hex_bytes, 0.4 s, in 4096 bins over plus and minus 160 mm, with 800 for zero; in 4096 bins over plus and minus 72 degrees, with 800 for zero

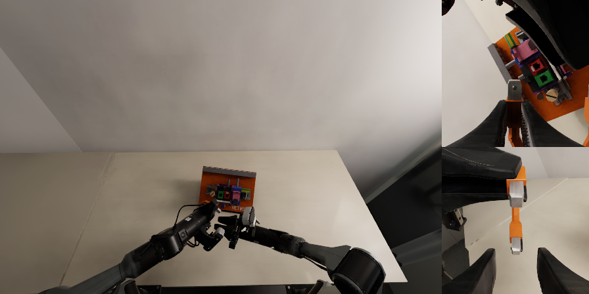R 11 716 269, -95 10 31, 32 46 83, 37. L -13 657 297, 50 54 68, -52 81 -26, 13. Camera 926, 2 74 67, 100 -2 0

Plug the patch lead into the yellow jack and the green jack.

805807871805803807A38802805802800800800FFF
